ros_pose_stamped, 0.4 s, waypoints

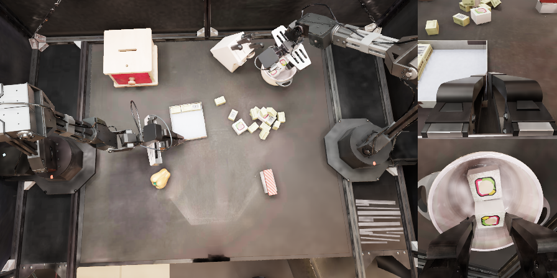R 301 -253 42, 2 2 -100, 86 51 2, 36. L 54 95 28, 10 -90 -43, -99 -11 1, 1. Camera -146 15 917, 22 -1 -98, -4 -100 0
right_pose: {position: {x: 0.3014, y: -0.2535, z: 0.0417}, orientation: {x: 0.495, y: 0.869, z: 0.011, w: 0.003}}
right_gripper: {position: 0.0364}
left_pose: {position: {x: 0.0535, y: 0.0953, z: 0.0275}, orientation: {x: 0.632, y: -0.560, z: 0.397, w: 0.360}}
left_gripper: {position: 0.0007}

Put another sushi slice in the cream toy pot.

right_pose: {position: {x: 0.2974, y: -0.2535, z: 0.0326}, orientation: {x: 0.495, y: 0.869, z: 0.003, w: -0.004}}
right_gripper: {position: 0.0271}
left_pose: {position: {x: 0.0534, y: 0.0953, z: 0.0275}, orientation: {x: 0.632, y: -0.560, z: 0.398, w: 0.360}}
left_gripper: {position: 0.0000}
